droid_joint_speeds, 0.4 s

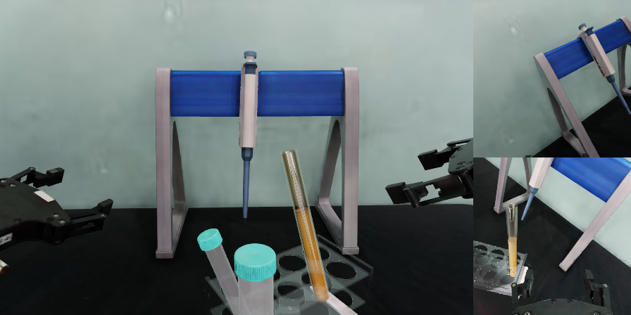R joints 26 41 -29 -97 24 35 19, 569 -142 170, 72 49 -49, 65 -73 23, 69. L joints -12 36 26 -81 -15 -7 1, 596 232 133, 95 -31 -7, -31 -87 -38, 69. Camera 275 39 275, 96 2 -29, 2 -100 0

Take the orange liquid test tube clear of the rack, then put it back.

[0.43, -0.07, -0.20, 0.06, 0.05, 0.44, 0.32, 0.00, 0.00, 0.00, 0.00, 0.00, 0.00, 0.00, 0.00, 0.00]
